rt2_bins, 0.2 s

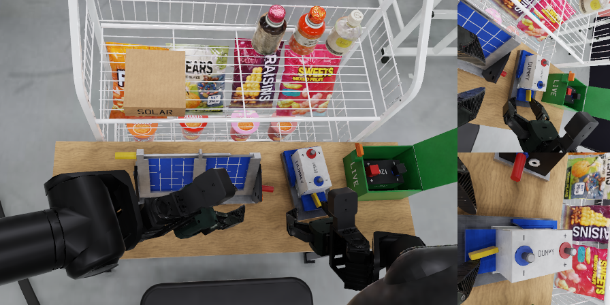R 304 -124 -66, 61 9 -79, 14 -99 0, 70. L 295 68 78, 27 -70 -67, -93 -36 1, 32. Camera 133 204 854, 31 -15 -94, -5 -99 14

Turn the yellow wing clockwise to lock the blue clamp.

0 128 130 128 128 128 128 56 128 128 128 128 128 128 163
